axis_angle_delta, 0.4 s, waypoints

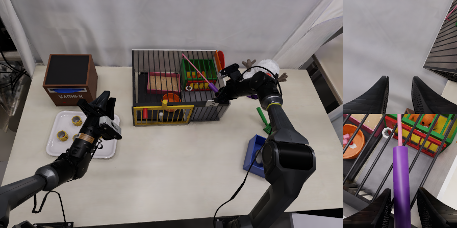R 490 -287 171, 42 26 -87, 54 -84 1, 29. L 379 123 281, 94 -33 5, -10 -41 -90, 25. Camera 3 3 867, 48 -11 -87, -3 -99 10

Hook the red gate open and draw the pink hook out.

right position: 0.4 0.6 -0.4; rotation: 0.74 -0.66 -0.11 1.1; gripper: 0.0
left position: 0.0 0.0 0.0; rotation: -0.47 -0.20 0.86 0.3; gripper: 2.6
